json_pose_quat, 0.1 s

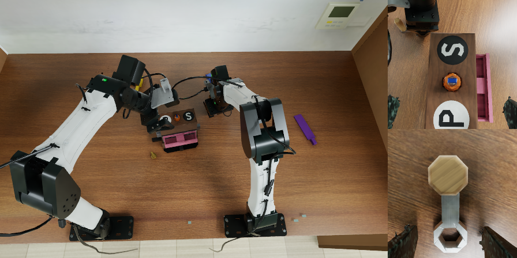R 446 -146 17, 24 10 -97, 36 -93 0, 56. L 323 29 210, 11 -63 -77, -98 -19 2, 93. Camera -46 -36 878, 43 -2 -90, -2 -100 2
{"right": {"position": [0.446, -0.146, 0.017], "rotation": [0.025, -0.975, -0.181, -0.127], "gripper": 0.056}, "left": {"position": [0.323, 0.029, 0.210], "rotation": [0.223, 0.728, -0.596, 0.256], "gripper": 0.093}}

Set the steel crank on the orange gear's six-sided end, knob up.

{"right": {"position": [0.445, -0.147, 0.015], "rotation": [0.022, -0.975, -0.184, -0.127], "gripper": 0.057}, "left": {"position": [0.323, 0.029, 0.209], "rotation": [0.223, 0.727, -0.597, 0.255], "gripper": 0.094}}
